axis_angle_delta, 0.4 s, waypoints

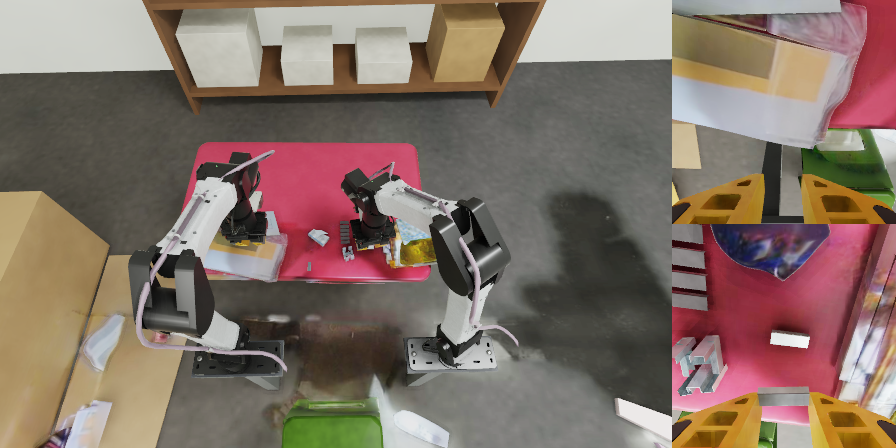R 272 -76 54, 0 0 -100, 16 -99 0, 23. L 249 217 132, -2 0 -100, 0 -100 0, 17. Camera -151 13 910, 49 0 -87, -2 -100 -1

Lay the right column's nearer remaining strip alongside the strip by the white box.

right position: -1.0 5.0 2.9; rotation: 0.09 -0.15 0.98 16.5; gripper: 1.2
left position: 0.9 5.9 3.9; rotation: -0.07 -0.35 -0.93 4.3; gripper: 1.7
